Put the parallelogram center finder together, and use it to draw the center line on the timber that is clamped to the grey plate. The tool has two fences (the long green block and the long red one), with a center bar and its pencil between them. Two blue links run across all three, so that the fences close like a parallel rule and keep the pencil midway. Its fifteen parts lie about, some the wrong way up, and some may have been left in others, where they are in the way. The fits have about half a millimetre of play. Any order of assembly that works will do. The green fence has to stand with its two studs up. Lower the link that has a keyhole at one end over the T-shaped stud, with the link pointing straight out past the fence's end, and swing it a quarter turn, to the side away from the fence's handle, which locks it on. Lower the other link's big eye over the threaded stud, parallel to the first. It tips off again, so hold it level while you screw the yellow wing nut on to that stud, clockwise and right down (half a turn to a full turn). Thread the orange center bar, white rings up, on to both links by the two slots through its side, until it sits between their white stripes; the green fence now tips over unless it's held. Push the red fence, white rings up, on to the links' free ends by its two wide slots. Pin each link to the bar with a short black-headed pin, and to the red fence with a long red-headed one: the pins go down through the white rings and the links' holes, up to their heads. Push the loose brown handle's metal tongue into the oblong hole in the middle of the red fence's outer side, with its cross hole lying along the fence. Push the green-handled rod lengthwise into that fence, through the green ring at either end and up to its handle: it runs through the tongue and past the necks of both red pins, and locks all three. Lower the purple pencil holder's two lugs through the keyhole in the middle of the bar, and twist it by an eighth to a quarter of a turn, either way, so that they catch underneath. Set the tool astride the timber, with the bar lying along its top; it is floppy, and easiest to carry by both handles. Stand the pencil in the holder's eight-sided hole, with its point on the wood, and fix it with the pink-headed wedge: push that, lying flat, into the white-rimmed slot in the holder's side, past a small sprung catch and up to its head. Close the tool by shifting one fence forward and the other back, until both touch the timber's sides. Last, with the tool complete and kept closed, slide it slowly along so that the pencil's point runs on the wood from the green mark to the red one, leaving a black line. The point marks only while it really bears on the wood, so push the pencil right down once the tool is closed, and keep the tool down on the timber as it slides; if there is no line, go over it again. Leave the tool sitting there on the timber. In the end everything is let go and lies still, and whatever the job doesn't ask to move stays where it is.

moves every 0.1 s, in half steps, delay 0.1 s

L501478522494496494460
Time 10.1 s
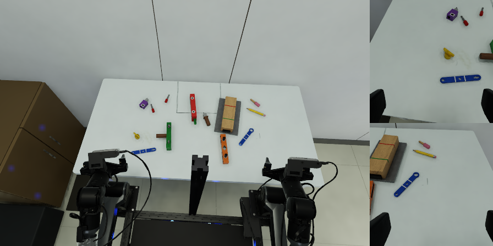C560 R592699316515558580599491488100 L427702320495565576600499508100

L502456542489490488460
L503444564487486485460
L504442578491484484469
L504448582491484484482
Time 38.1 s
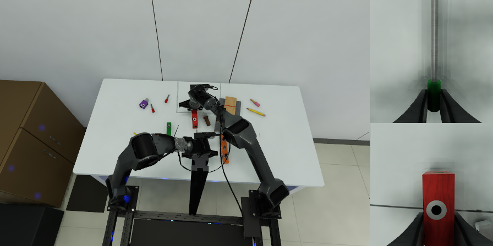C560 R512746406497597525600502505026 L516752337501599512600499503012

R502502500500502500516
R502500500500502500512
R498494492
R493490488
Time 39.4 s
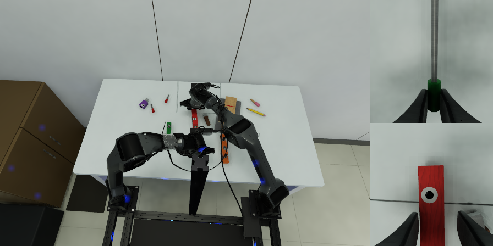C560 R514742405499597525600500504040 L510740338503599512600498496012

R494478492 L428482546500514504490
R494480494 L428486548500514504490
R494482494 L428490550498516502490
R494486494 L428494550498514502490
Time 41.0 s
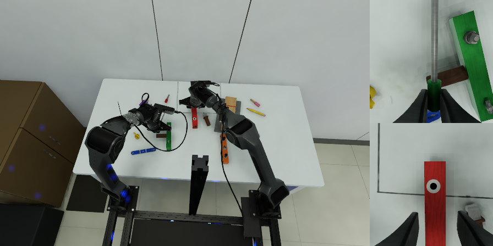C560 R513737404498597525600501505040 L463740369502600508595500469012

L462540538502512500490
L473542531502512500490
L481536527502510500490
L489534519502506500490
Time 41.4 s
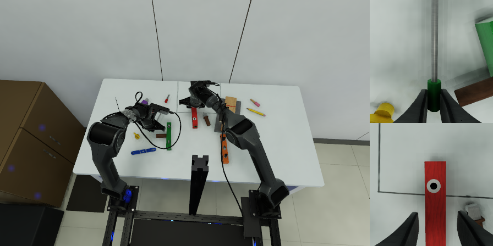C560 R513736403498597525600501505040 L457746374503600507593500462012

L493532514502504498490
L494530510
L496528508
L496526506
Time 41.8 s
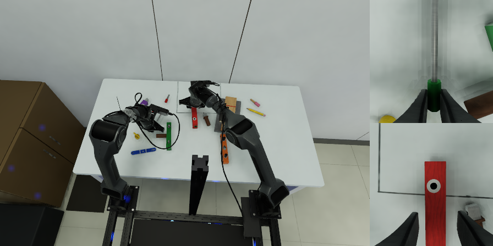C560 R513736403498597525600501505040 L456750375504600507592500460012

L496522506
L496522506
L496522504
L496522504
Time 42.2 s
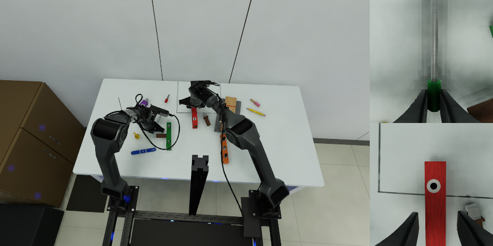C560 R513736403498597525600501505040 L456753375504600507592500460012

L496520504
L496514506
L496510506
L496508504
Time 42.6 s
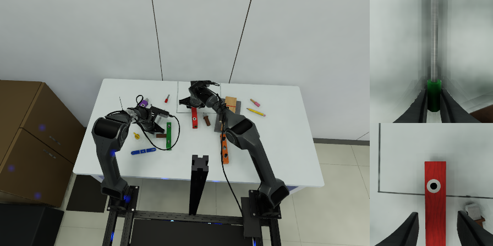C560 R513736403498597525600501505040 L456755375504600507592500460012

L496508504
L496508504
L496506504
L498504502
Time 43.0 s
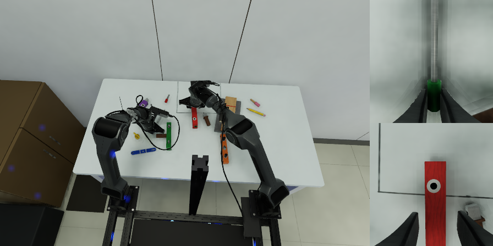C560 R513736403498597525600501505040 L456755376504600508592499460012

hold
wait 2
R504498498499498514500 L500502500500500502516
R506494496497494528500 L500502500500500502516
R510492490500494538500 L500482498500500500512
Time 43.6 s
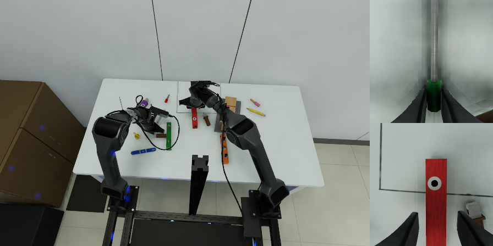C560 R513736402495597524600504506040 L456756376504600508592500460020

R517494487500496542500 L498462496
R527496473504502542500 L498438492
R530496461506506544500 L498422490
R538498448510514538500 L498440494
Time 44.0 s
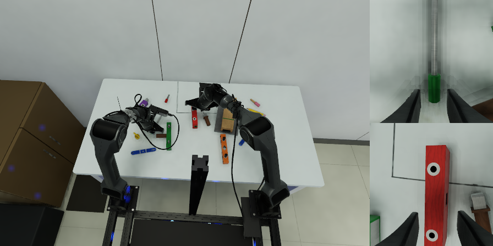C560 R516734397473594522596526507040 L455751375504600508592500460027

R541498444514518533500 L500464498
R536500458513518523500 L500482500
R538502458515518517500 L500486500
R544504452517520511500 L500486500
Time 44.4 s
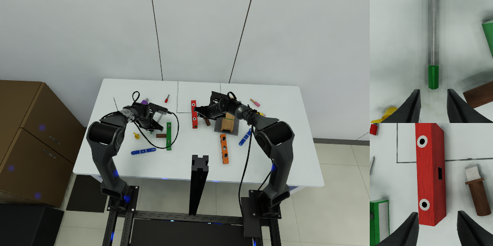C560 R522734387459586530590543501040 L455746375504600508592499460027

R548506448518522509500 L500486500
R549508446520522503500 L500488502
R553510443520522497500 L500492502
R551510443520520495500
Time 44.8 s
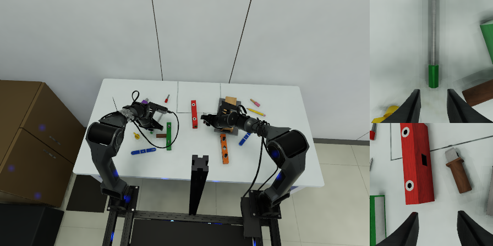C560 R530734377459581542588547495040 L455745375504600508592500460027

R551512441522518491500
R553514439524516491500
R553514441524516491500
R549514446523512487500
